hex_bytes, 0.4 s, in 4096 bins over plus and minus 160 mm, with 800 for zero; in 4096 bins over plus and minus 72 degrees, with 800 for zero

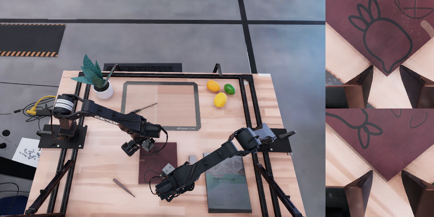R 66 985 101, -7 100 6, 70 0 71, 43. L -100 986 281, 6 100 -6, -70 0 -71, 41. Camera 1001, 0 90 43, 100 -1 0

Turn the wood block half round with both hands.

7FB8036D08008008007707FB8086C88008008007EB
